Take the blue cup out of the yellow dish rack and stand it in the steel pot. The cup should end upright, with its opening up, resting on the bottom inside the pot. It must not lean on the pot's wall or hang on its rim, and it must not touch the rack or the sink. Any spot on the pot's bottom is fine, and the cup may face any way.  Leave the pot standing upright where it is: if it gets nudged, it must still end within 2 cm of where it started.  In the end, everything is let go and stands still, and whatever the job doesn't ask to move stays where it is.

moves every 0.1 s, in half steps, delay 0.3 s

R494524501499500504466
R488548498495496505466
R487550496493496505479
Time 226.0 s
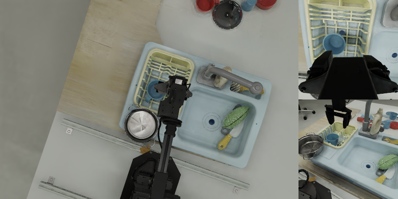C587 R515767268497600506403496524056

R489540494491498504500
R491534494491498504500
R495534495493496503500
R495532493493496503500
R496526491493496503500
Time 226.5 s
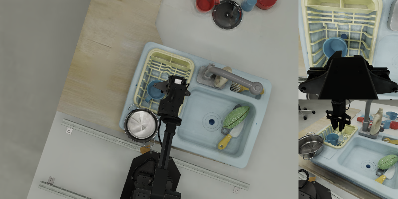C587 R514773270495600508404493526023

R496526491493496503500
R496526491493498503500
R496526491493498503500
R496524491491496503500
R495518493494496501500
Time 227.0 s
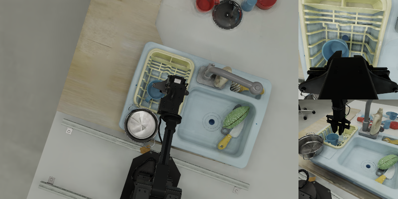C587 R513777270492599507403491524023

R497512491494498499500
R497510491494498499500
R497510491494498501500
R497510491494496501500
R497510491494498501500
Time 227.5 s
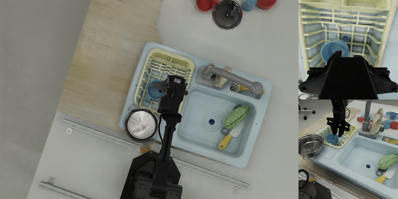C587 R513780270491599507403490524023

R499506494
R499504496
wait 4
R496508499
R492514501
R492516501
R492510501
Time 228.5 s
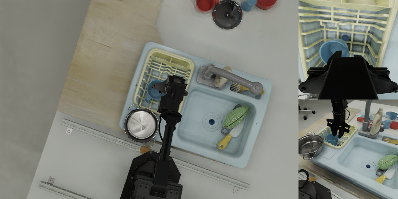C587 R513781269491599505403490523023

R494512501
R498512502
R496514501500498500500
R496510501
R498508502
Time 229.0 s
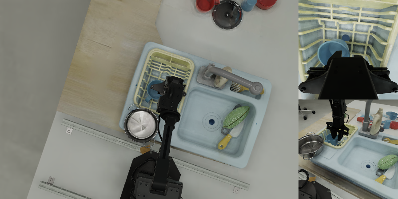C587 R512785269491599504403490523023

R498504502500500500477
R498502502500500500477
R498500502500500500490
R498498502502500500495
R498498502502500500495
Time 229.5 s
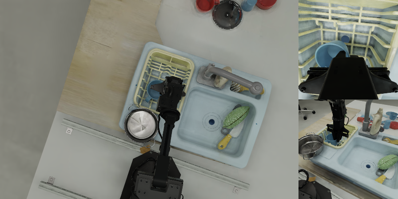C587 R512787269491600503403490523008

R498498502502500500495
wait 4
R501484506
R504466513
R503440509
R504416511
R503406505505500497495
R502406500505500495494
R496418487
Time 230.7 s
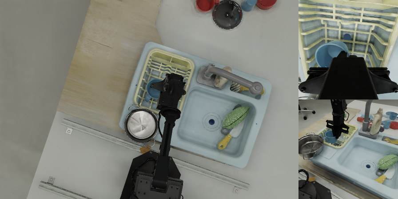C587 R511781270489599500403489522006

R494430479
R499458486
R503482496
R504496499
R504496499
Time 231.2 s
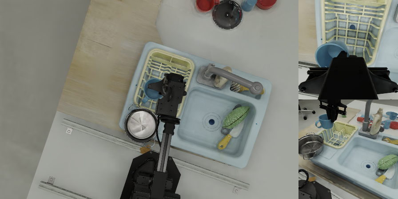C587 R509762267489599502403488521006

R504496499
R504494499
R502496500
R502496500
hold
hold
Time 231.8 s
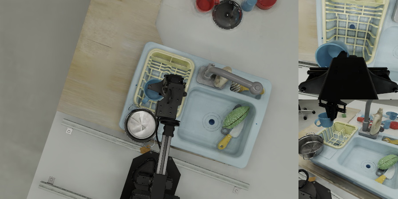C587 R510761267489599503403489521006

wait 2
R491496472
R482492444
R476494429502498500494
R474498428
R479500445
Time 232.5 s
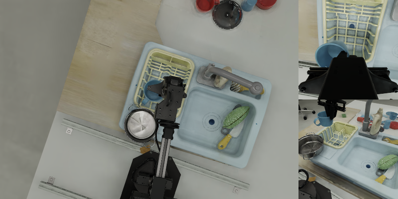C587 R509759265490599504403489522006

R481514450
R481528446502500500494
R485524457
R493528481
R497536495
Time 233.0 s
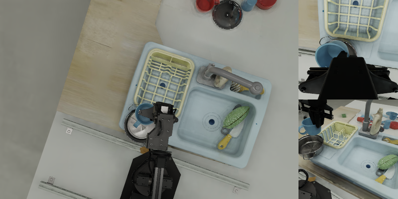C587 R503760249490599504403489521006

R499536496
R498528498
R498524498
R498522500500498502494
R498520498
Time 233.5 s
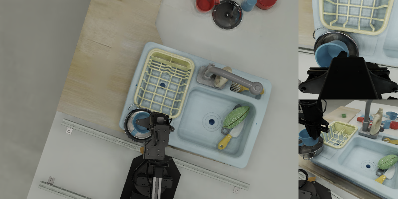C587 R502767245490599505403489521006

R498520500
R500520500
R500518498
R500512500
R498508500
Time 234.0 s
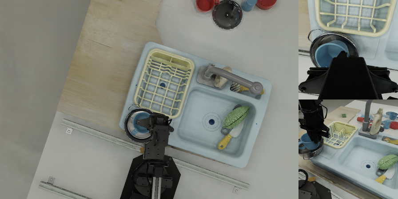C587 R502770245490599506403489522006

R498506500
R500506500
R500506500
R500506500
hold
hold
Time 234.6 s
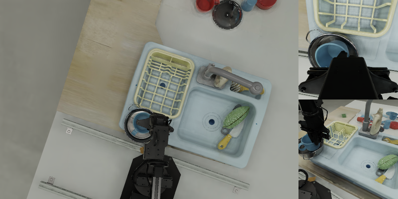C587 R502772245490599507403489522006

hold
hold
R500500500500500500514
R498500500500500500511
R500498500502500500508
hold
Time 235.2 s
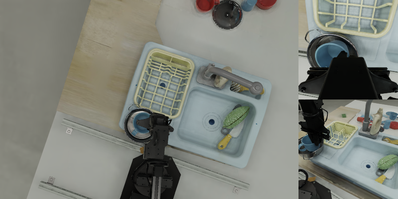C587 R502772245490599506403489521007

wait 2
R502474498
R505448497
R506428499500500500517
R510416500502500498517
R506446501504500499510
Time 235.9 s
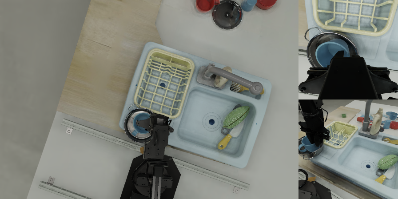C587 R502771244490599504403489521016

R502480500
R502496498
R502496498
R500496498
R500496500
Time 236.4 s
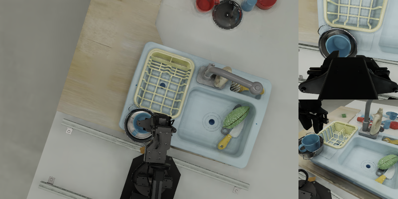C587 R503759244490599506403489520032

hold
hold
hold
hold
hold
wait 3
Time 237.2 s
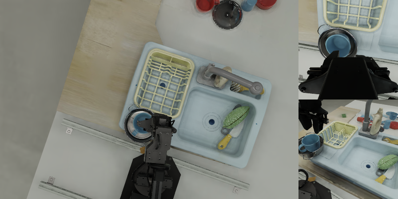C587 R503759244490599505403489520032

hold
hold
hold
hold
hold
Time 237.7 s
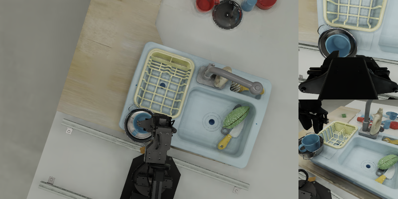C587 R503759244490599505403489520032

done
